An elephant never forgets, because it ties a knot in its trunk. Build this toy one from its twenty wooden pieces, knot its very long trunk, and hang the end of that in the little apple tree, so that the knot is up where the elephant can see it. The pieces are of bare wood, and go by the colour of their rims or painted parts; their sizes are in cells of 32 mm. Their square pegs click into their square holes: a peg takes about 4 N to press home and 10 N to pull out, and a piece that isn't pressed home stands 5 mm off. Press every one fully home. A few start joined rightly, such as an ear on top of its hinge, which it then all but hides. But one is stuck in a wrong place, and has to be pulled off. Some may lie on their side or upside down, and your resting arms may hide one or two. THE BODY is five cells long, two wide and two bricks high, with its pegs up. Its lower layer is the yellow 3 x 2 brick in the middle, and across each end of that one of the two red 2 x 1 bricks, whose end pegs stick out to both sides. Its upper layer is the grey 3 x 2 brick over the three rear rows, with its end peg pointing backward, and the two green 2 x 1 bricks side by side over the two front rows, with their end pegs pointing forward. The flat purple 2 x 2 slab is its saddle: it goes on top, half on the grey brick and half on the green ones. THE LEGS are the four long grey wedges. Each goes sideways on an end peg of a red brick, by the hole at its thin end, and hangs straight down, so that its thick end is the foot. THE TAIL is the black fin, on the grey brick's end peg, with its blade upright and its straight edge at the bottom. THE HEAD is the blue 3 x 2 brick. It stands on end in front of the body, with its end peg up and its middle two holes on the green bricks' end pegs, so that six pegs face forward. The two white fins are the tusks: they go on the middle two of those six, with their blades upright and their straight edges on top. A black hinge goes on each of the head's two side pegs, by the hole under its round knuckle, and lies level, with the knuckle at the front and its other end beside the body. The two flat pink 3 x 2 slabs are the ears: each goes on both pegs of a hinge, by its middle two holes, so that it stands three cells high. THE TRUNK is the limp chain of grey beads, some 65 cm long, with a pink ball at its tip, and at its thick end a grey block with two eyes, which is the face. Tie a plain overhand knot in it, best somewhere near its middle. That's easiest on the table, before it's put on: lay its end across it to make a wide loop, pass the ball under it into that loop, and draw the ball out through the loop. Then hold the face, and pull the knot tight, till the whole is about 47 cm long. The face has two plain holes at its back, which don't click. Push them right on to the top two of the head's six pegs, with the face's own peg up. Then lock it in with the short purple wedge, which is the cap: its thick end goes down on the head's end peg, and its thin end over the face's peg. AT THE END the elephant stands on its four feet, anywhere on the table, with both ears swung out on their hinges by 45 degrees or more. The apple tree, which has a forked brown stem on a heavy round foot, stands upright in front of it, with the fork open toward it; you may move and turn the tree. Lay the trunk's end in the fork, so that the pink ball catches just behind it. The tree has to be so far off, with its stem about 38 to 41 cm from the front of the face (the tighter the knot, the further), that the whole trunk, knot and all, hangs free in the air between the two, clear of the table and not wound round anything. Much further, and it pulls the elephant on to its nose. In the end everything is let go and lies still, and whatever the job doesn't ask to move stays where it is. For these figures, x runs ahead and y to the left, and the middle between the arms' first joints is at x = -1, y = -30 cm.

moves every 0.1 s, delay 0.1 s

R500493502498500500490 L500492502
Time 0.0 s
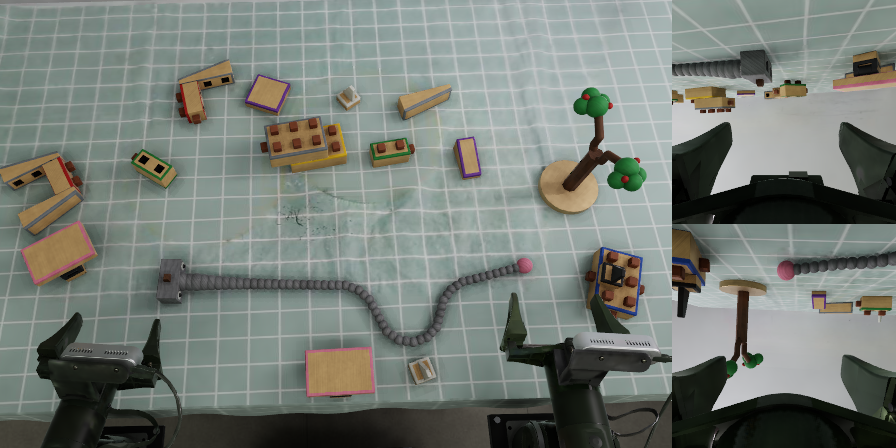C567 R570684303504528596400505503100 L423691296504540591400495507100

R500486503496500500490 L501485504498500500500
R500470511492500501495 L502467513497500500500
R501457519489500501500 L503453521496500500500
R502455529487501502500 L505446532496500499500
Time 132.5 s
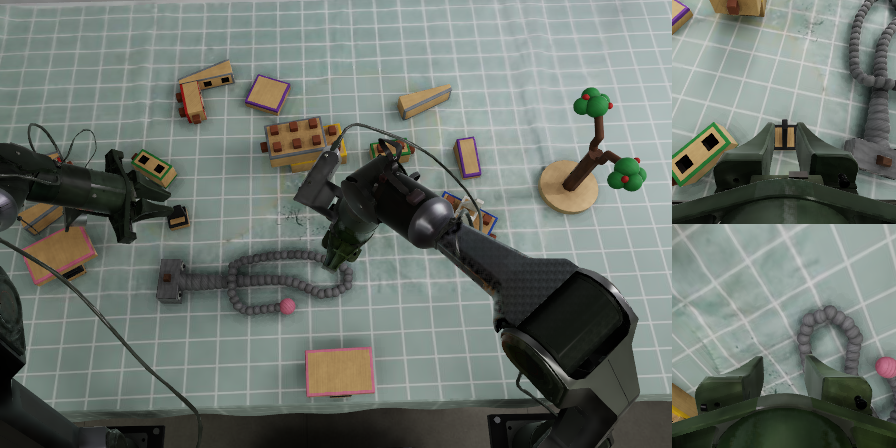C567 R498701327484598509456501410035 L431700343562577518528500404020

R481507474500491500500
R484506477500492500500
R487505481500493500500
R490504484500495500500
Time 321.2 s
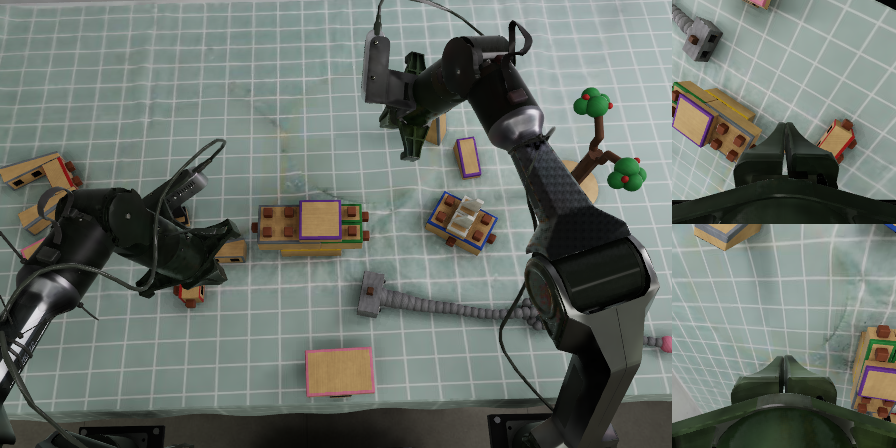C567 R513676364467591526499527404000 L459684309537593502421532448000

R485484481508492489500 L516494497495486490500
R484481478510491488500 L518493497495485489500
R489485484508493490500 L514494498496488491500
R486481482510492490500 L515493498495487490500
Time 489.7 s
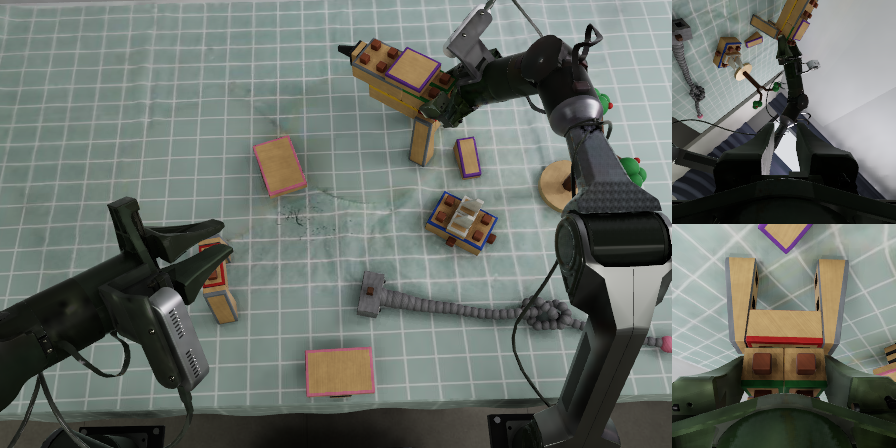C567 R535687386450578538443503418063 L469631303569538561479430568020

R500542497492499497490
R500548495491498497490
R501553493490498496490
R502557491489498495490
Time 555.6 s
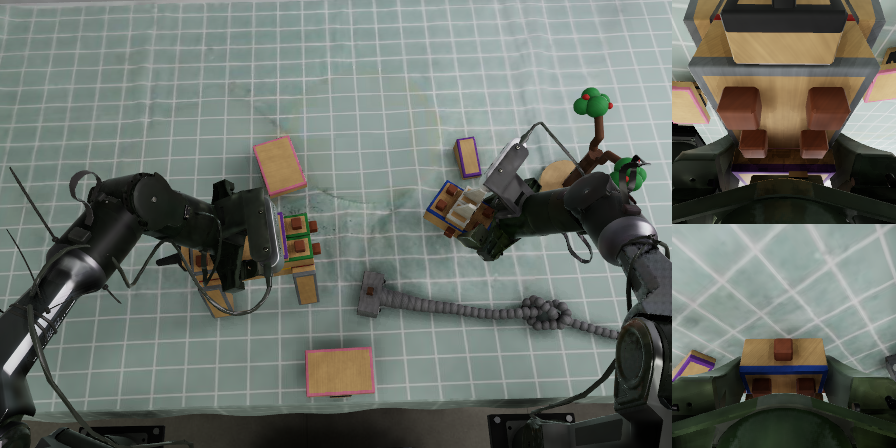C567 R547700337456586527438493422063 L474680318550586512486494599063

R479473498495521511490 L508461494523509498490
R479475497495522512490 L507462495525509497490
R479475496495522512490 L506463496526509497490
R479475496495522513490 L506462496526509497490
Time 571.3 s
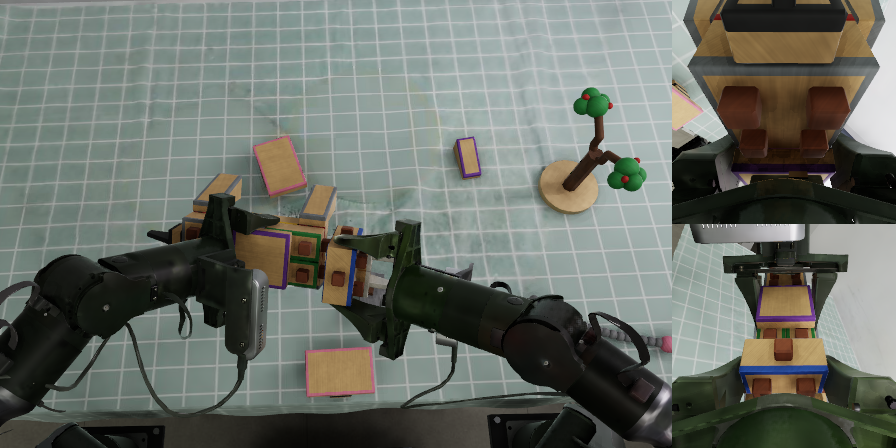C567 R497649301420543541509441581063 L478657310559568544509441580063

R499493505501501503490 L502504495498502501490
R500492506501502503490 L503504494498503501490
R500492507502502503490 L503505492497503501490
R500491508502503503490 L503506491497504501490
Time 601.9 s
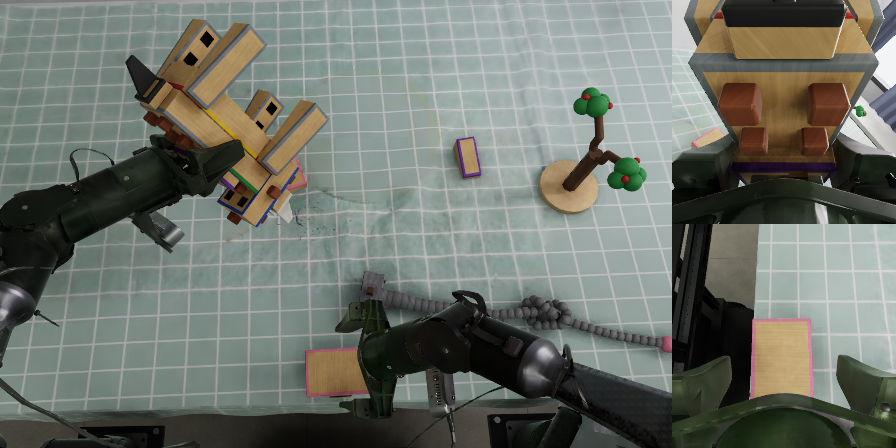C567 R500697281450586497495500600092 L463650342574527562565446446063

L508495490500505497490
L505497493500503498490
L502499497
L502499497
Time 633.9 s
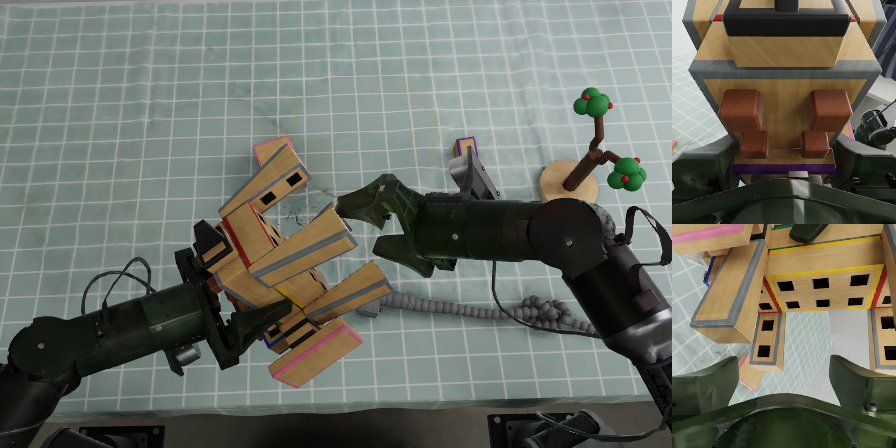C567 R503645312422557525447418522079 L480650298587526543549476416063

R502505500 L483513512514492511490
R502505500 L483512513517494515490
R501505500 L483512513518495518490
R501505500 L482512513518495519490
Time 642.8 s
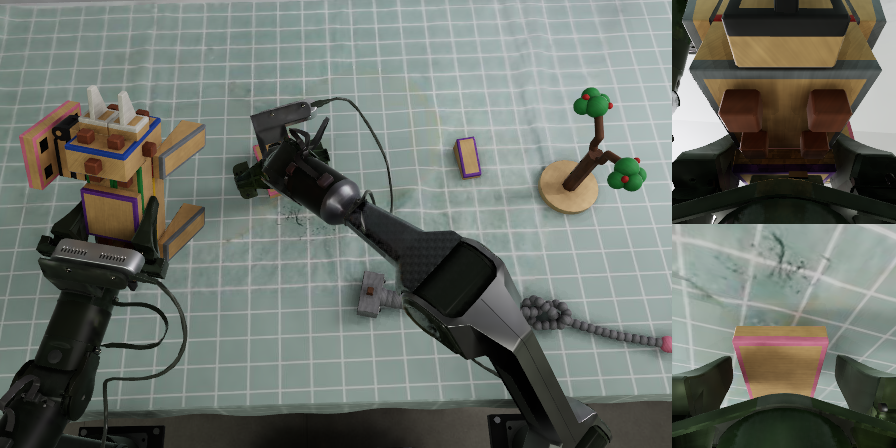C567 R472706363483587547406501465090 L434653325517502598402495518063

R500509504 L506474498513503503490
R500507504 L507474498512503503490
R501507504 L507474498512503503490
R501507504 L506475498513503503490
R501507504 L506474498513503502490
R500507504 L506474498512503502490
R500507503 L506474498513503503490
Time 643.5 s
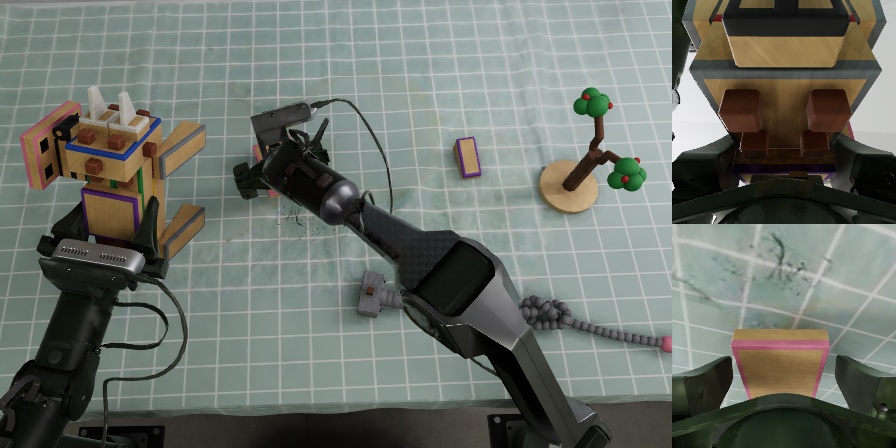C567 R472707363483587547406501465090 L434653325518503598402495518063

R500506503 L506474498513503503490
R500504503 L507474498513503503490
R500504503 L507474498513503503490
R500504502 L506474499513503503490
R500504502 L506474498513503502490
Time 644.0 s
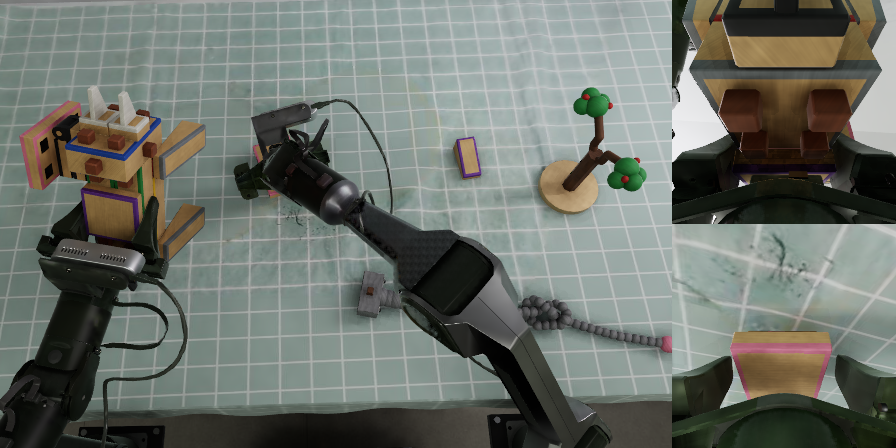C567 R472708363483587547406501465090 L434653325517503598402495518063

R500504502 L506474498513503502490
R500504502 L507474498512503502490
R500504502 L507474498512503503490
R500504502 L506474499512503503490
R500503502 L506474499512503502490
R501502501 L506474498512503503490
L507474498513503503490
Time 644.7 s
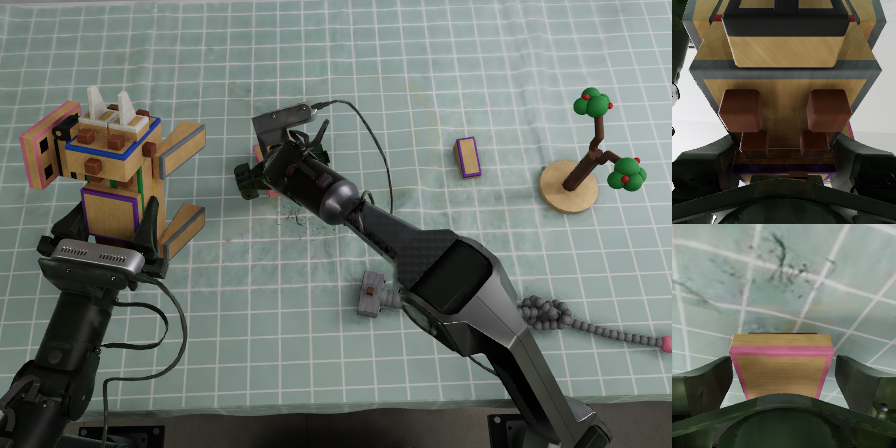C567 R473709364483587547406500466090 L434653325517502598402495518063

L507474498513503503490
L506474499513503503490
L506474498512503503490
L506474498512503503490
R500500500500500500460 L507474498513503502490
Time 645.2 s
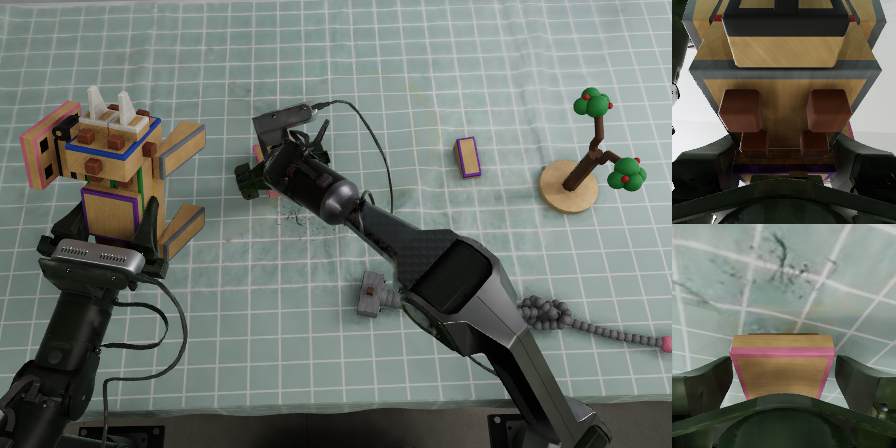C567 R473709364483587547406500466090 L434653325517503598402495518063

R500499501500500500460 L507474498513503502490
R500499501500500500460 L506474498513503503490
R499499500500500500460 L506474498513503503490
R499499500500500500460 L507474498513503503490
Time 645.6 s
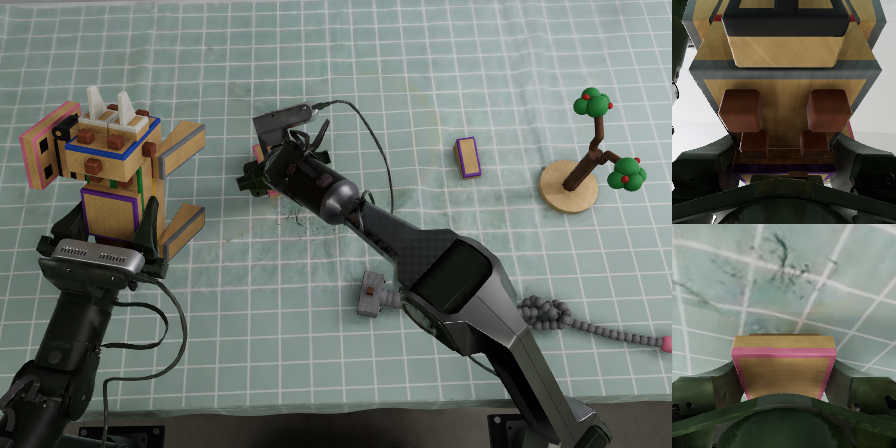C567 R473709364483587547406500466063 L434653325517503598402495517063

R499499500500500500460 L507474498513503503490
L506474498513503503490
L506474498512503502490
L506474498512503502490
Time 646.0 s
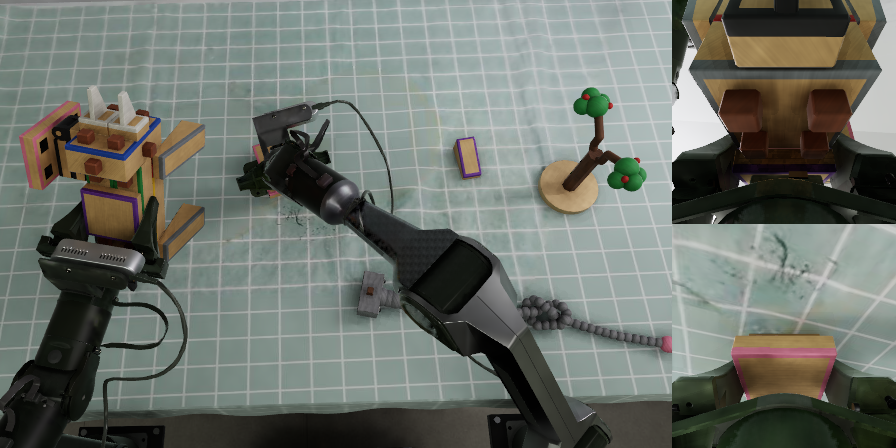C567 R473709364483587547406500466063 L434653325517503598402495517063

L507474498513503503490
R499496500 L507474498513503503490
R500492500 L506474498513503503490
R501481500 L506474498512503503490
R502469500 L507474498513503503490
R512462497499502502490 L507474498513503503490
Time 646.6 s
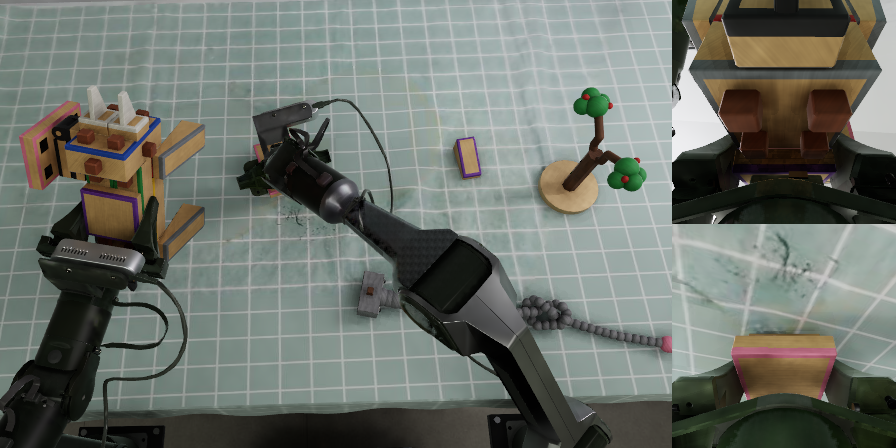C567 R473708364485587546406501466063 L434653325517503598402495517063

R523458494499504503490 L507474498513503503490
R522465495499504504490 L506474498512503502490
R529477491497504503490 L506474498512503502490
R534485487496505502490 L506474498512503502490
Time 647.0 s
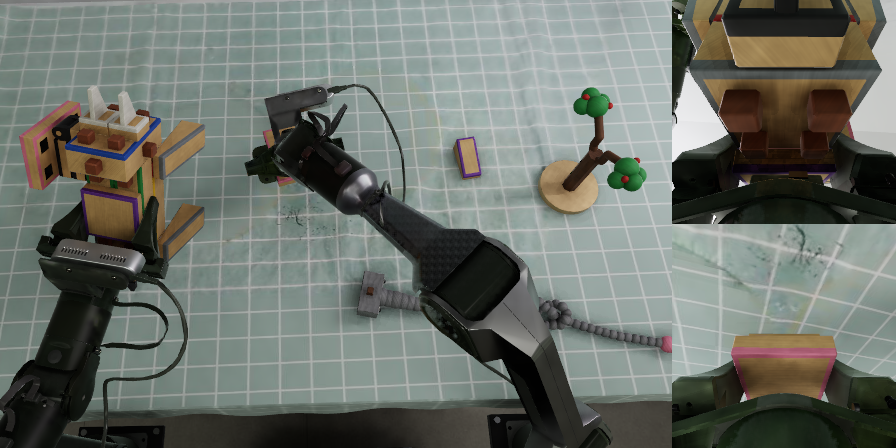C567 R480697363485588546404498471063 L434653325517503598402495517063

R539488484495506503490 L506474499513503503490
R526488490498504503490 L506474498513503503490
R525488489499504504490 L507474498513503503490
R527489485499505504490 L507474498512503502490
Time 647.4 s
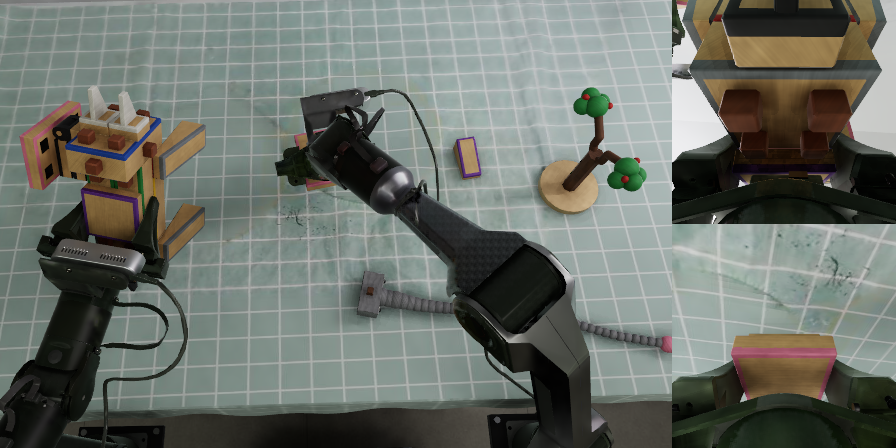C567 R492695359487590542403497477063 L434653325517503598402495518063

R534489481497506505490 L506474499513503503490
R524490487498505504490 L506474498513503502490
R523491486499505504490 L506474498513503503490
R526493481499506504490 L507474498513503503490
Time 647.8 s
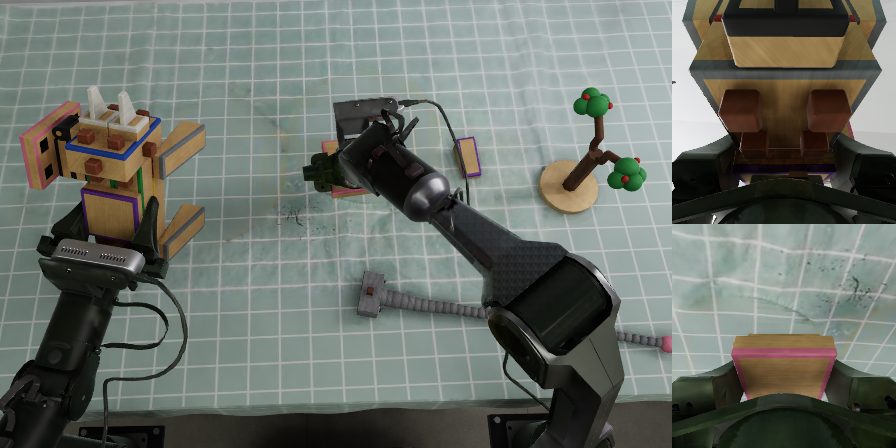C567 R501693354488591540402495482063 L434653325517503598402495517063

R532493477498507505490 L507474498512503503490
R523494484499506505490 L506474498513503503490
R522495483499506505490 L506474499512503502490
R524497479499506505490 L506474498512503502490
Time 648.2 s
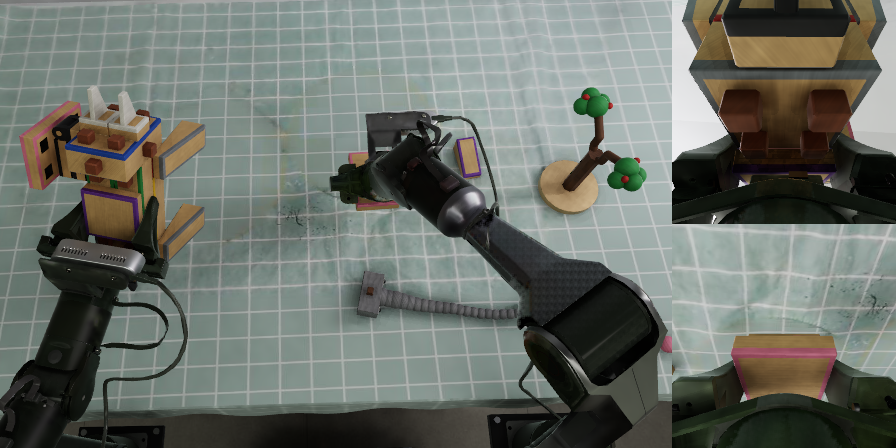C567 R511693348489592538401492489063 L434653325517503598402495517063

R530498474498507505490 L506474498513503503490
R521497482499506504490 L507474499513503503490
R520498481499506504490 L507474498513503503490
R522500477499506504490 L506474498513503503490
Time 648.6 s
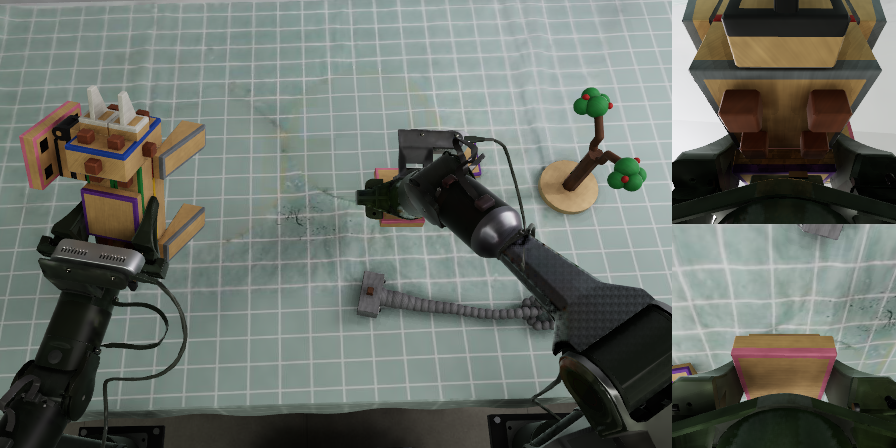C567 R520693342489593536401490495063 L434653325517503598402495518063

R527502471498508504490 L506474498513503503490
R519501479499506504490 L506474498513503503490
R516502477500506505490 L506474498513503503490
R516503472500507507490 L507474498513503503490
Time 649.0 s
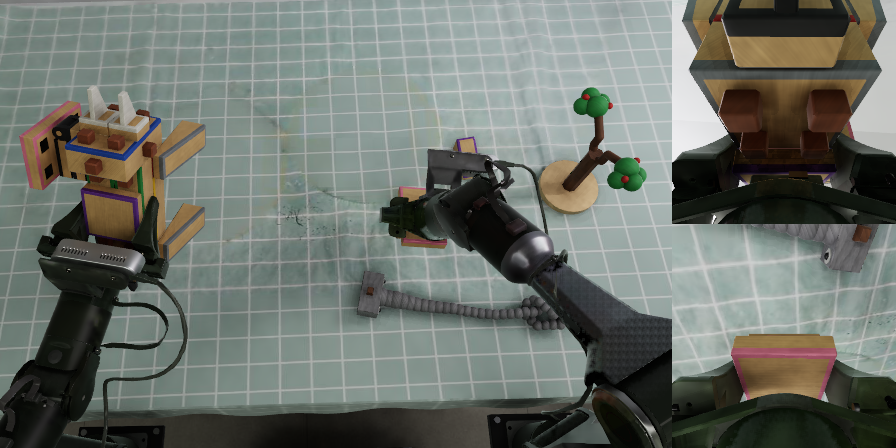C567 R528694334490594534401488502063 L434653325517503598402495518063

R512503477500506507490 L507474498512503503490
R493497485502505511490 L506474498513503503490
R475492492505504515490 L506474499512503502490
R462486496507503519490 L506474499512503502490
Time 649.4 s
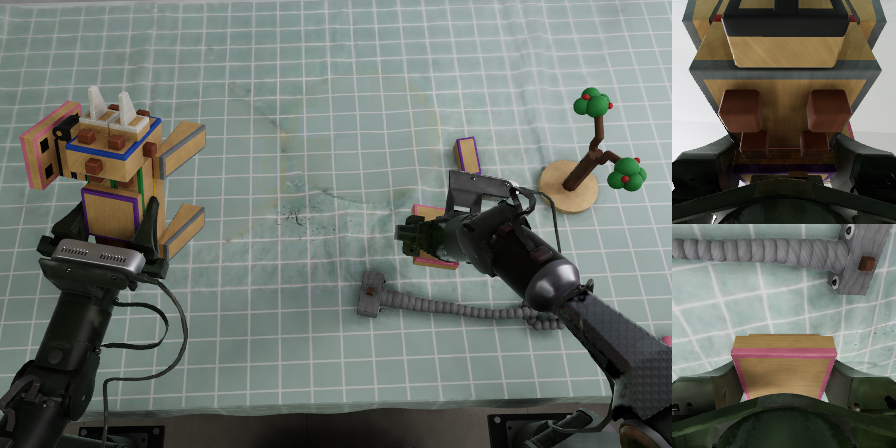C567 R531695327485593534402481508063 L434653325517503598402495518063

R456483497507502520490 L506474498513503503490
R461483499507502517490 L507474498513503503490
R462481498506502517490 L507474498513503503490
R461479497506502518490 L506474498513503503490
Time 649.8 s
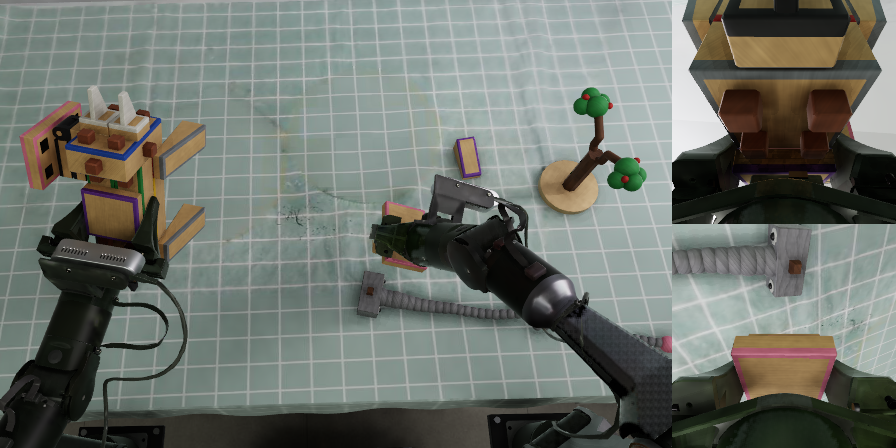C567 R517691326468585541408461508063 L434653325518503598402495518063

R466481497505502517490 L506474499512503503490
R465478496505503518490 L506474499513503502490
R464476495505503519490 L506474498513503502490
R469477496505503517490 L506474498512503503490
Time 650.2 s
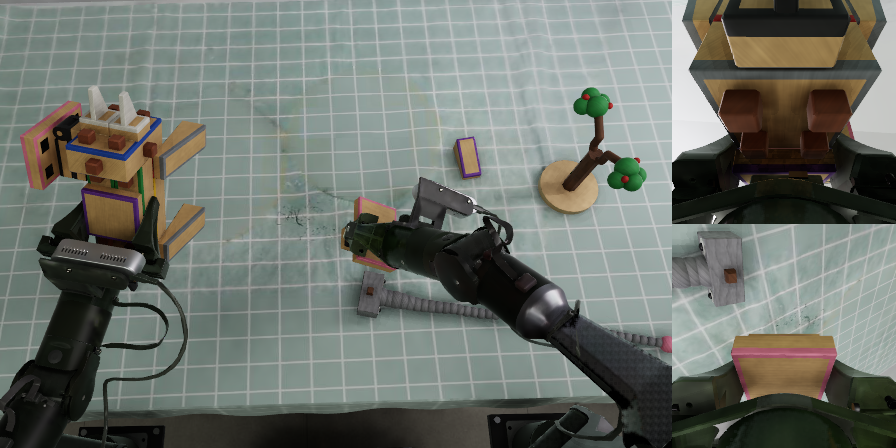C567 R507686325455578544416447508063 L434653325518502598402495518063

R470475495504504518490 L507474498512503503490
R469472494504504520490 L507474498512503503490
R475476494503504517490 L506474498513503503490
R475473494503505518490 L506474499513503502490
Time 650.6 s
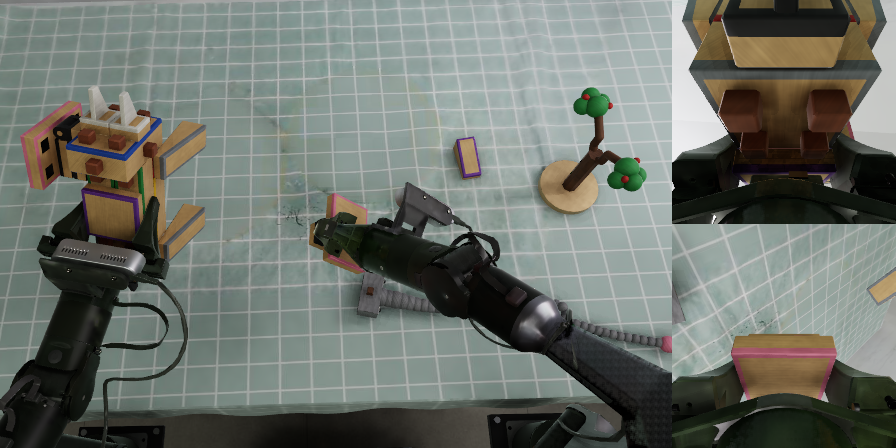C567 R495678323442566548429430510063 L434653325518503598402495518063

R473470492503505520490 L506474499513503502490
R480475494503504516490 L506474498513503503490
R482472493502506517490 L506474498512503503490
R481469492501507520490 L506474498512503503490
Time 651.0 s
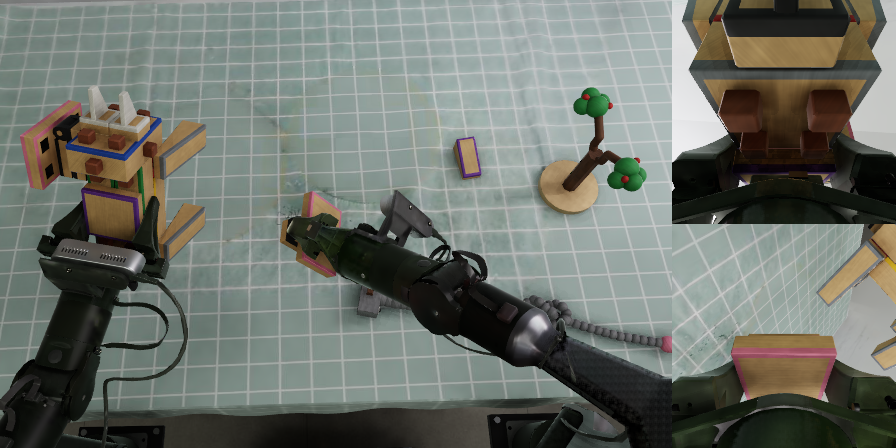C567 R488672320434556551441420511063 L434653325518502598402495518063

R480465490500509523490 L506474498512503502490
R481463489499510524490 L506474498512503502490
R487465490498511523490 L506474498512503502490
R491467490498511522490 L506474498512503503490
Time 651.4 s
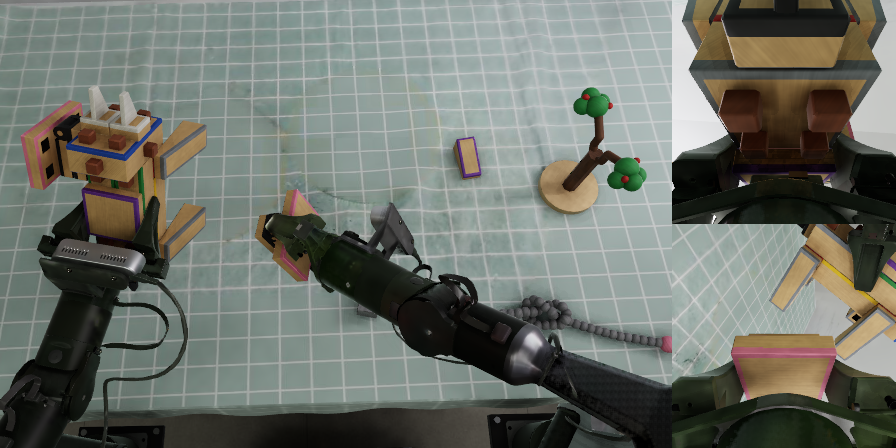C567 R480662316427539556465408519063 L435653325518502598402495518063

R496469490498512522490 L506474498513503503490
R499471490496513522490 L506474498513503503490
R504475490494514521490 L506474498512503503490
R508478491493515520490 L506474498512503503490
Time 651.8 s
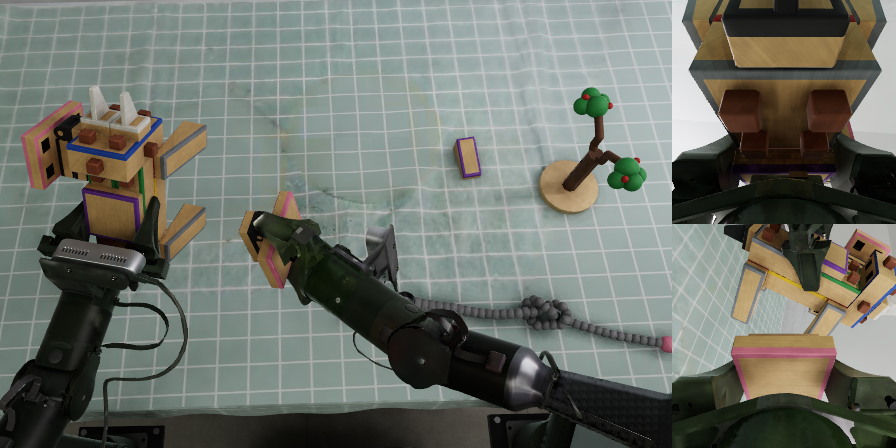C567 R477654313427527562486404525063 L435653325518502598402495518063

R513482491492516519490 L512476497512505503490
R516486490490516518490 L518478496511507502490
R519492490490516516490 L531482492510512503490
R521496490489516514490 L541486488509517503490
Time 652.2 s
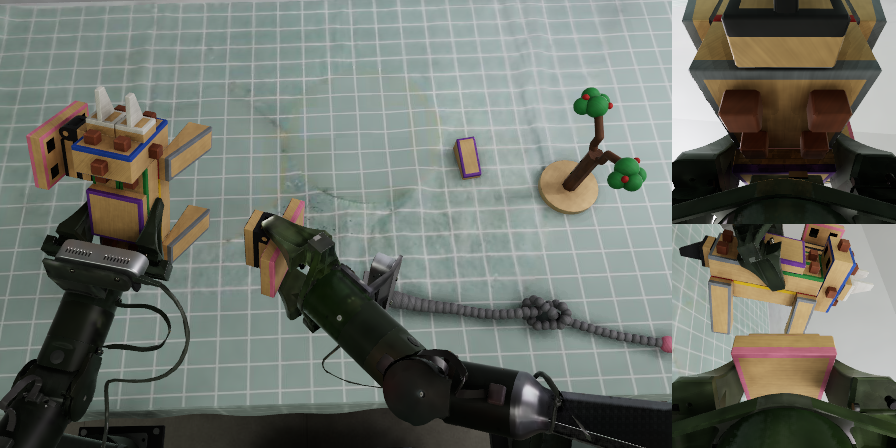C567 R479649308434519572513408537063 L438653325522503597403495522063

R519499493492512510490 L536487489509515503490
R520502493492512508490 L537489487508516502490
R522504491491512507490 L541490484508518502490
R521504492492512506490 L539489484508517502490
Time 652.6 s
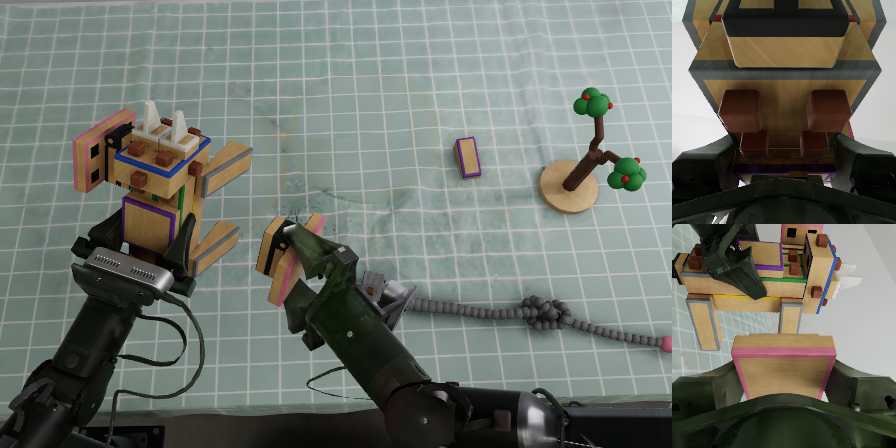C567 R484649305442521578528414543063 L449657321536506593407495537063

R518505494493510505490 L537489483508516502490
R514505496495508503490 L533487484509514501490
R511504497496506502490 L528487485509513500490
R510503498496505502490 L523486487509511500490
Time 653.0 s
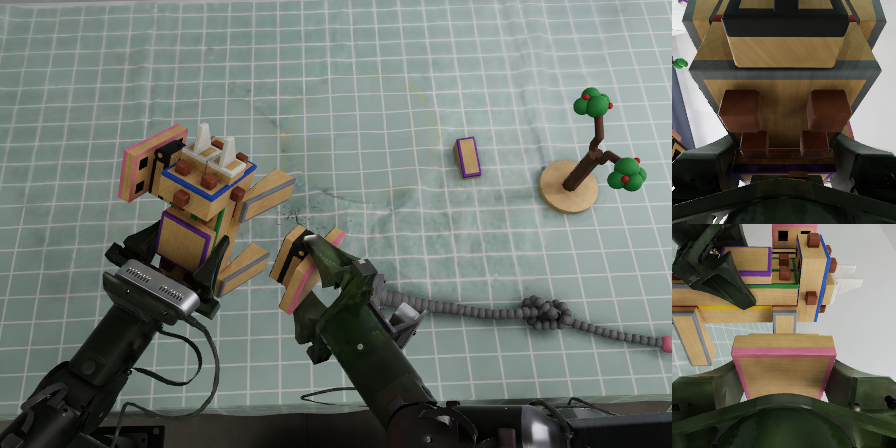C567 R488650304448524582534418546063 L457659317548509587413495548063

R508501499497504502490 L520483490509509499490
R504500501498503501490 L519482490510509499490
R501498503 L517482491510508499490
R498497504 L515481492510507499490
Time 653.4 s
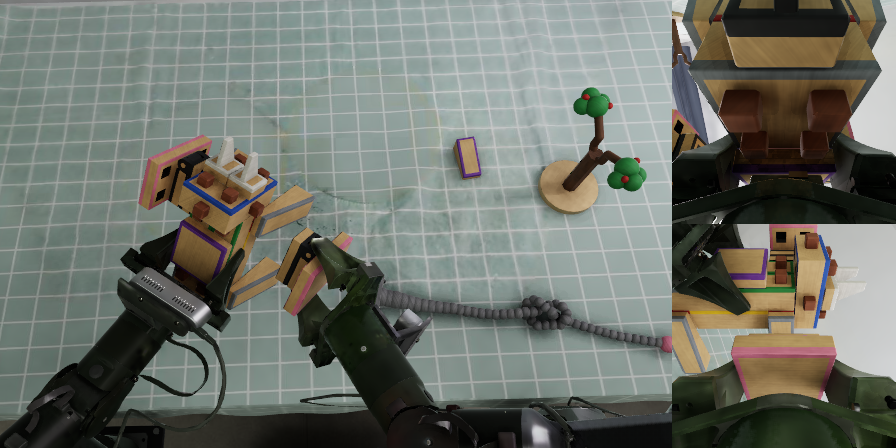C567 R489652304450526583537420548063 L462661314554511584416495554063

R496498504 L515482492510507499490
R496499503 L512481494510506499490
R495500503 L509480496510505498490
R494500504 L507480497511504498490
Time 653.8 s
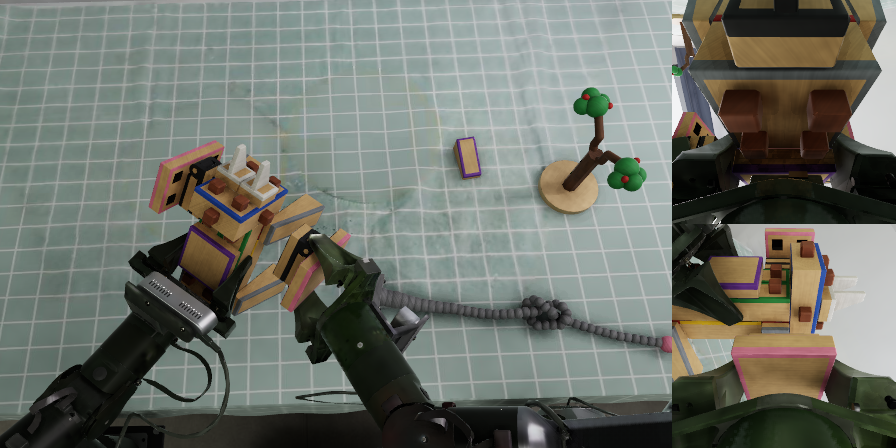C567 R489651305451526583538421547063 L464662313556512582418495557063

R495500503 L507479498511504498490
R497499502 L507479498511503498490
R498499501 L507478498511504498490
R498499500 L506478498511503498490
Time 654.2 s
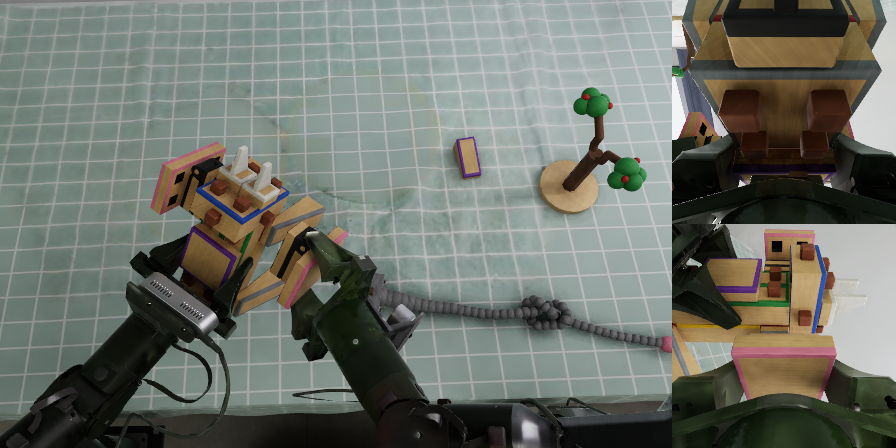C567 R488651305451527583538421548063 L464662313557512581418495558063

R498499500 L507478498511504498490
R498498500 L507478498511503498490
R498499500 L506478498511503498490
R498499500 L506478498512503498490
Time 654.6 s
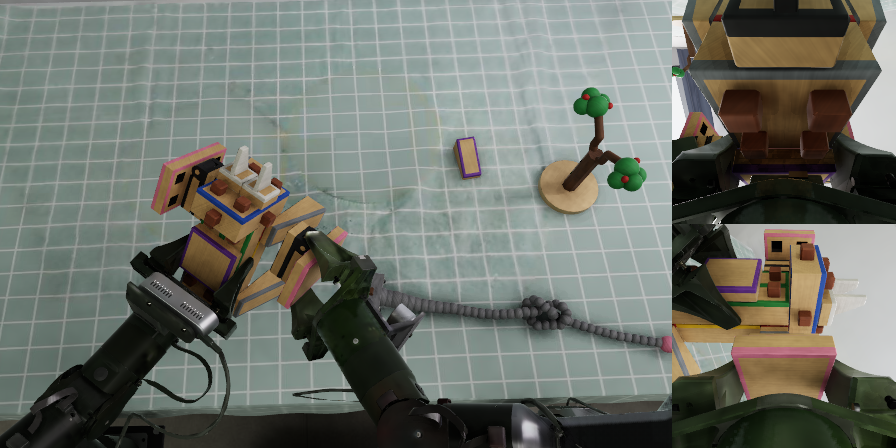C567 R488651305451527583538421548063 L464662313557512581418495558063

R498499500 L506478498511503498490
R498499500 L506478498511504498490
R498499500 L507477498511504497490
R498499500 L507477498511504497490
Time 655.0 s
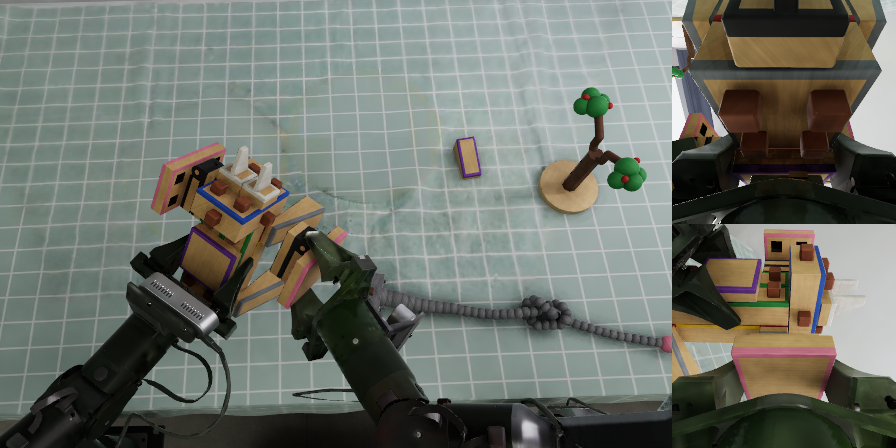C567 R488651305451527583538421548063 L464662313557513581419495558063

L507477498512503498490
L506477498511503497490
L505477499512503498490
L506477498511503497490
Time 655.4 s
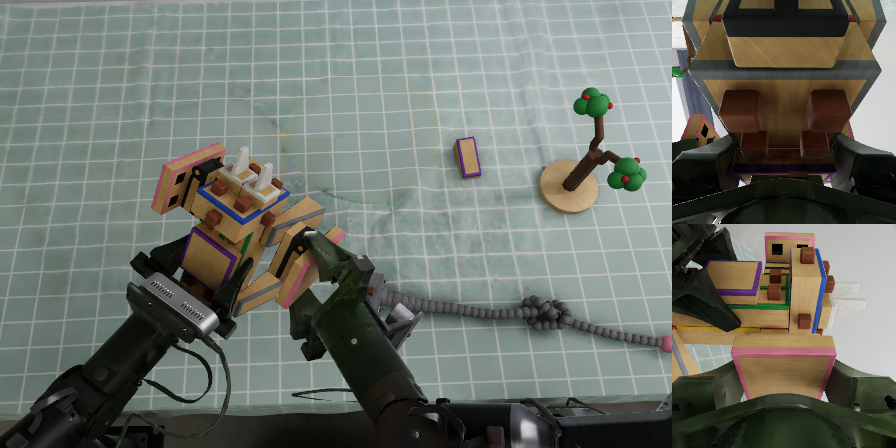C567 R487651305451526583538421548063 L464662313557513581419495558063

L506477498511503497490
L506477498512504498490
L506477498511504498490
L507477498511504497490
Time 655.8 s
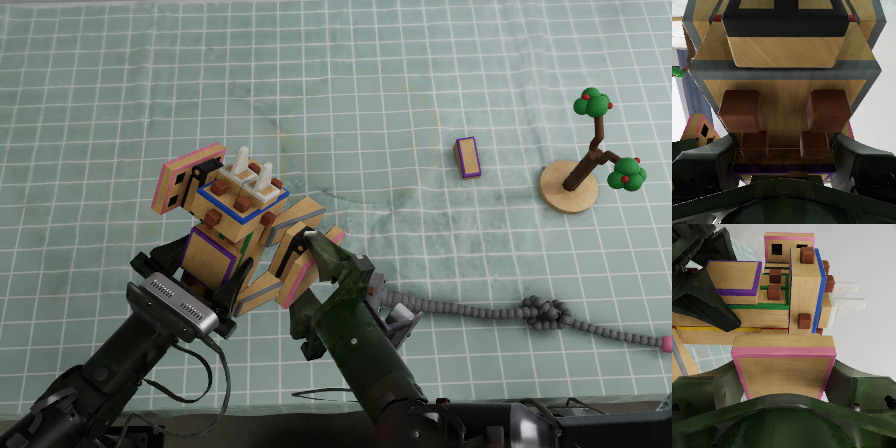C567 R487651305451526583538421548063 L464662313557513581419495558063

L507477498511503497490
L506477498511503497490
L506477499512503497490
L507477498512503498490
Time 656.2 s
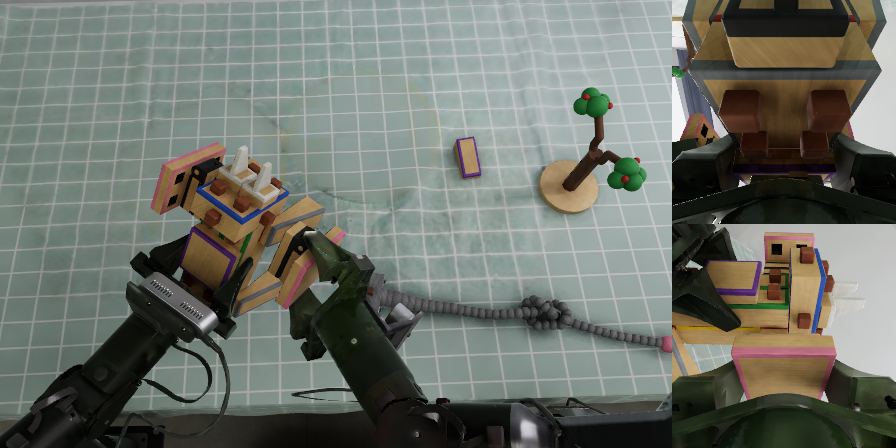C567 R487651305451526583538421548063 L464662313557513581418495558063

L507477498512503498490
L506476498512504498490
L506477498512504497490
L507477498511504497490
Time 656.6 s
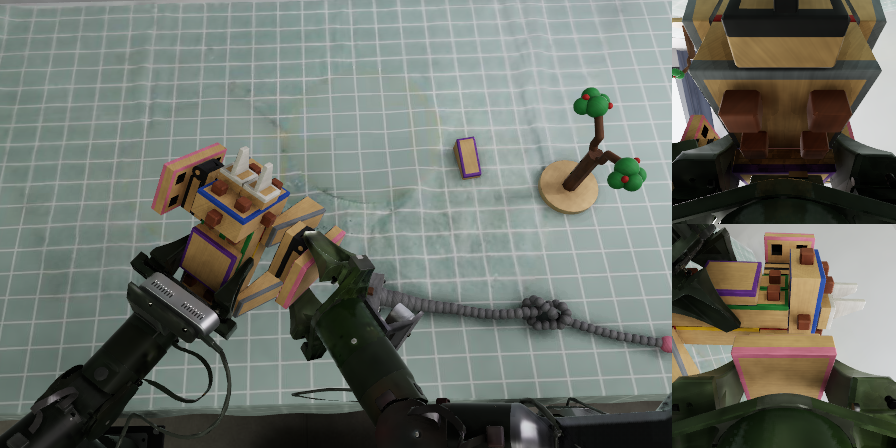C567 R487651305451526583537420548063 L464662313557513581419495558063

L507476497512504497490
L507476498511503497490
L506476498511503497490
L506476498512503497490
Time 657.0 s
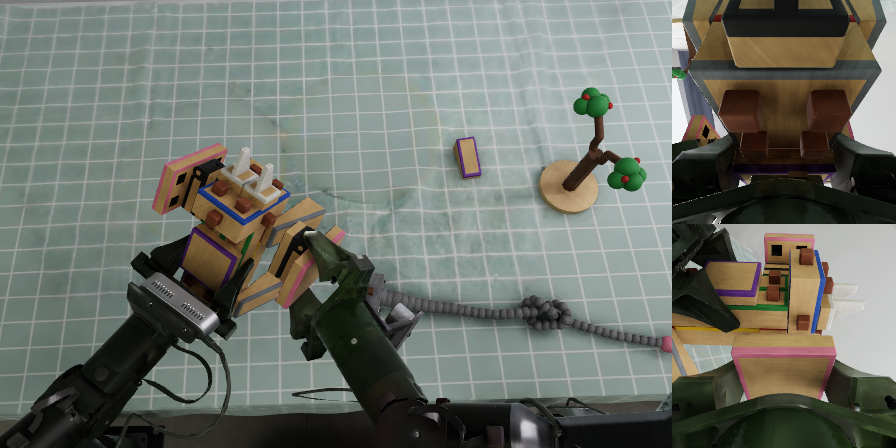C567 R487651305451526583537420548063 L464662313557513581419495558063

L507476498512503497490
L506476498512503497490
L506476498512504497490
L507476498512504497490
